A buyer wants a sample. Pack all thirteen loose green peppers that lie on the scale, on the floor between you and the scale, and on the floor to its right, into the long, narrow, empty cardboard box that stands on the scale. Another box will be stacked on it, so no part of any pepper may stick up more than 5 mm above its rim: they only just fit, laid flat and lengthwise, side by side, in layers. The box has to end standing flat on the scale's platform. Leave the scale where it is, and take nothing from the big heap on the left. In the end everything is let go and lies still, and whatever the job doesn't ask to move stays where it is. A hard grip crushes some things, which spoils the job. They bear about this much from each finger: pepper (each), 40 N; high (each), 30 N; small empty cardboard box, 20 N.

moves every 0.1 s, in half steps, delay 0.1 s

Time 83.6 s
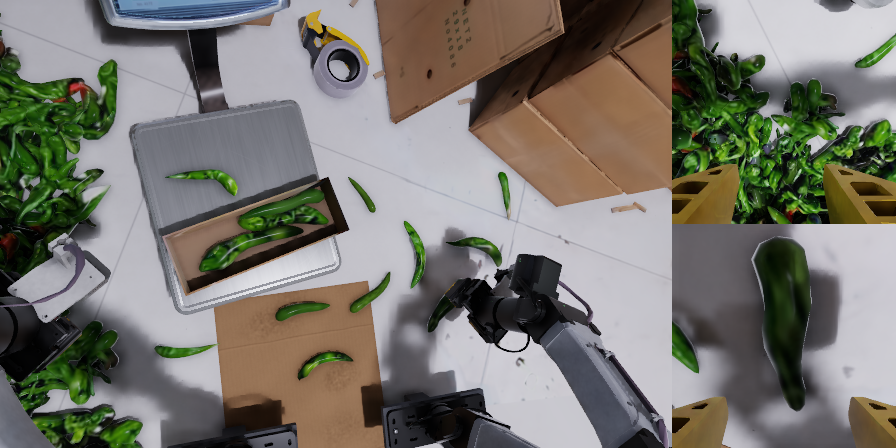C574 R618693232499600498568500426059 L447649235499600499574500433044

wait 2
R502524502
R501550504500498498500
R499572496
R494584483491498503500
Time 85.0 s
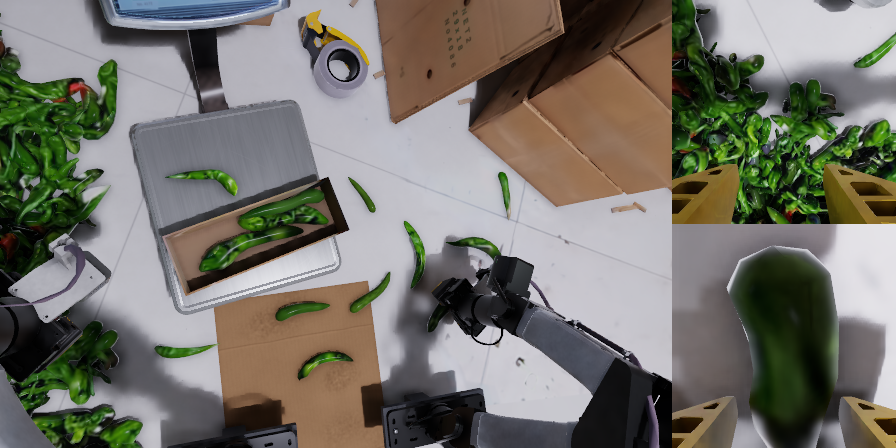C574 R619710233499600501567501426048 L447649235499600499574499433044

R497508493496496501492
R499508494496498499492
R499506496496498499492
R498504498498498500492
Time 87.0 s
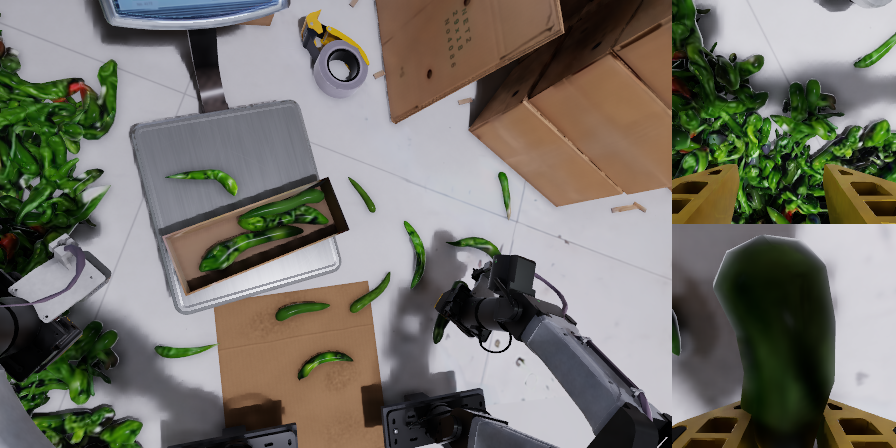C574 R612699230498600494582498443024 L447649235499600499574499433044

R469446548514446498500
R469446546514446498500
R467446546514446500500
R465444545514446500500
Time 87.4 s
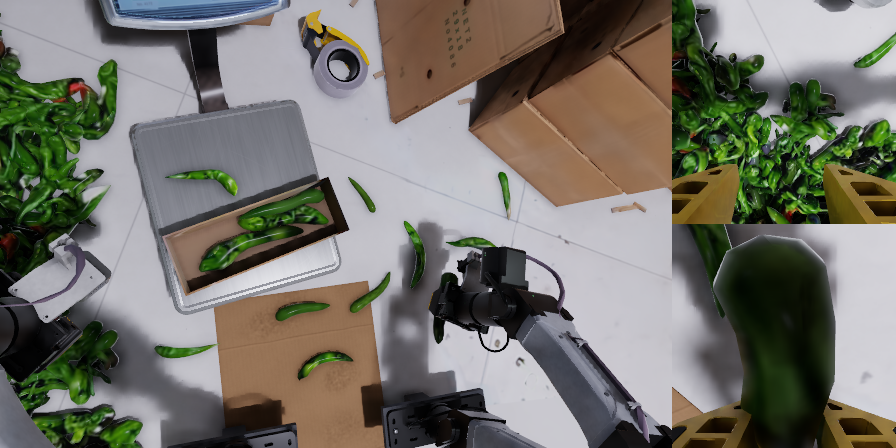C574 R607694233498600493595499467024 L447649235499600499574499433044

R465444545514446500500
R463444545514446500500
R463444543514446500500
R461444543512446500500
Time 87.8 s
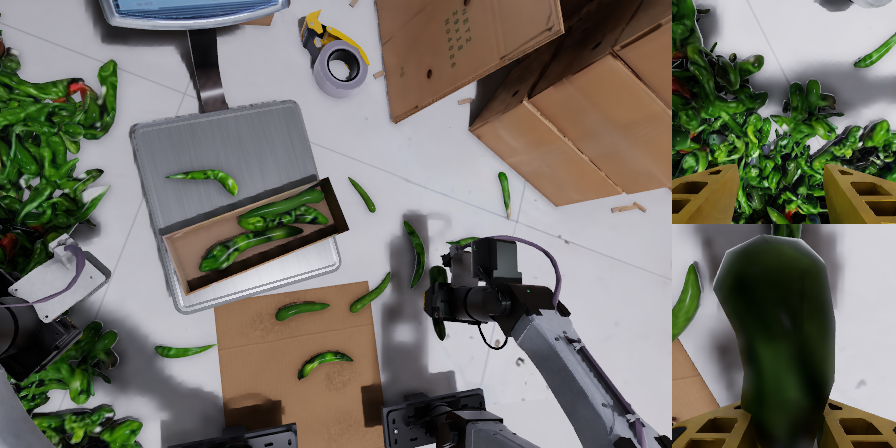C574 R601689235499600494600501494024 L447649235499600499574499433044

R461442543514446500500
R461442543514446502500
R462442539512446502500
R460442538514446502500
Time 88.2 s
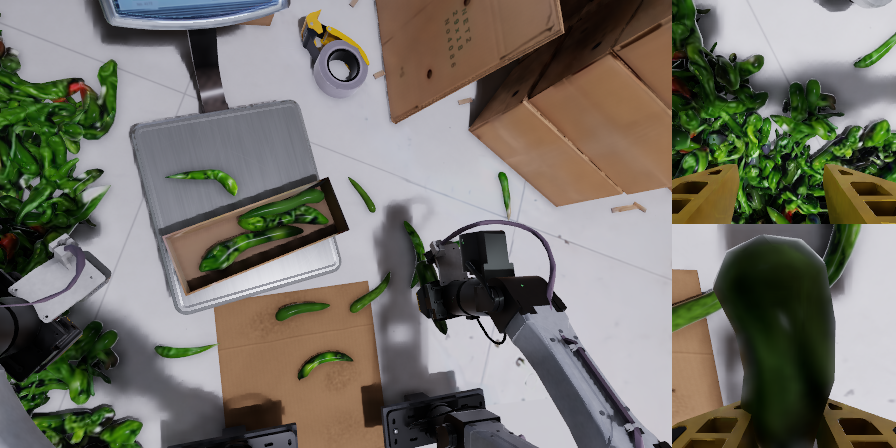C574 R596684238500600493598502521024 L447649235499600499574499433044

R458442540514444502500
R458442538512444502500
R458442536512444502500
R456446536510446503500
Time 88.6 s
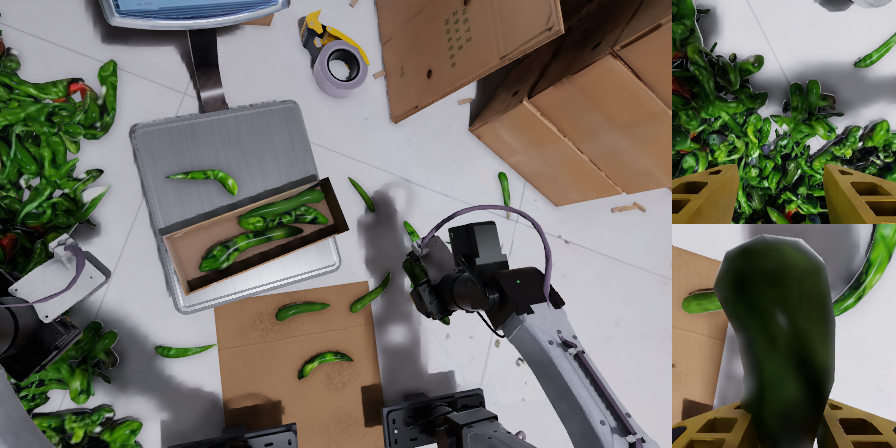C574 R590678241500600495588502547024 L447649235499600499574499433044

R457450532508446503500
R457452532508444503500
R455454530508444503500
R455452530508444503500
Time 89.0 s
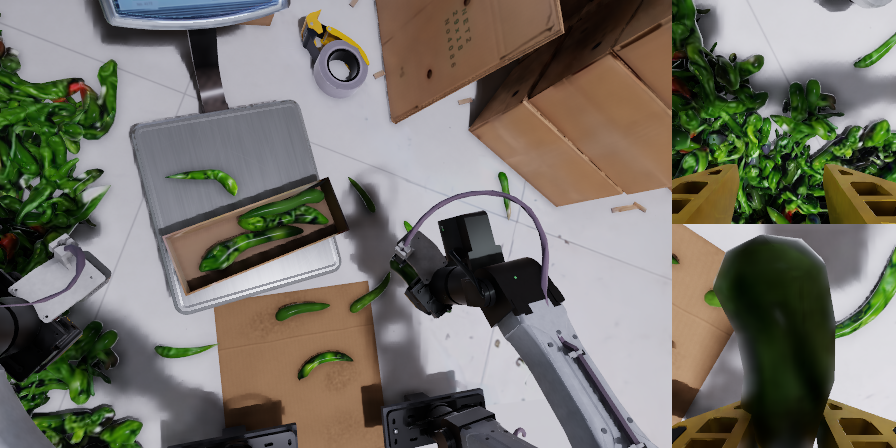C574 R584672245500600496572502569024 L447649235499600499574499433044

R453452527506444503500
R453452527506444503500
R453452527506444503500
R453452527506444503500
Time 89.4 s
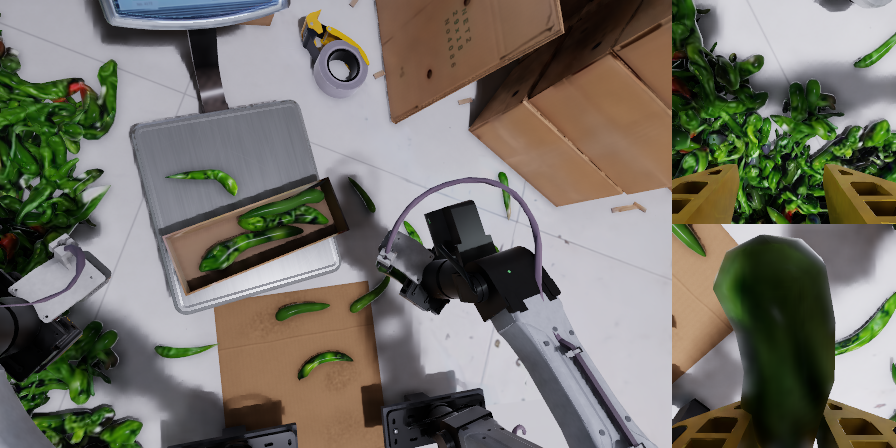C574 R578666247501600496550503586024 L447649235499600499574499433044

R465464521506460503500
R477476517506476503500
R488482510504488503500
R488482510504494503500
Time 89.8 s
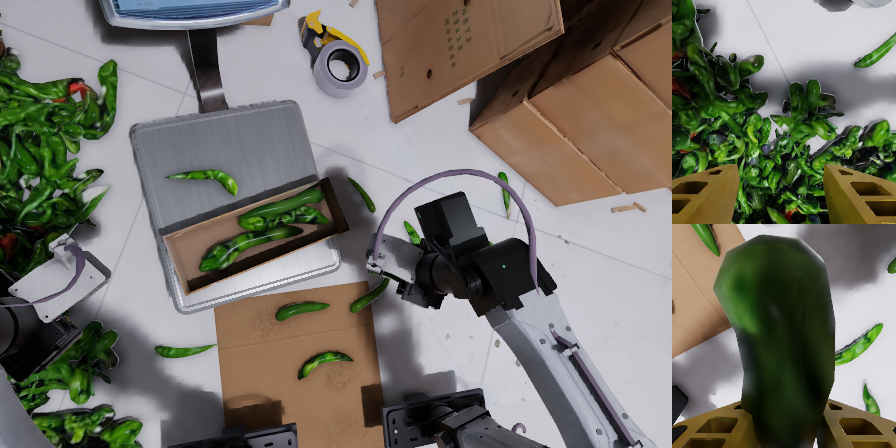C574 R574663249501600497534503594024 L447649235499600499574499433044

R488482510506496503500
R488482510506496503500
R491486507
R493490503
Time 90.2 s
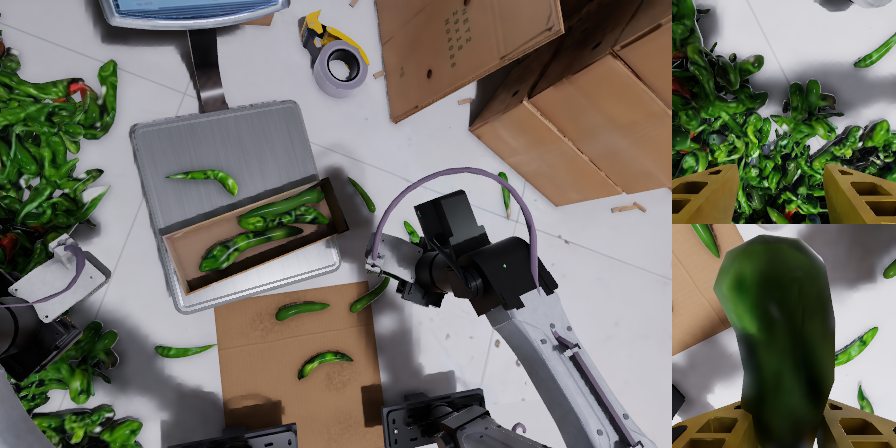C574 R573662250500600498532502595024 L447649235499600499574499433044

R496494501
R498496500
hold
hold
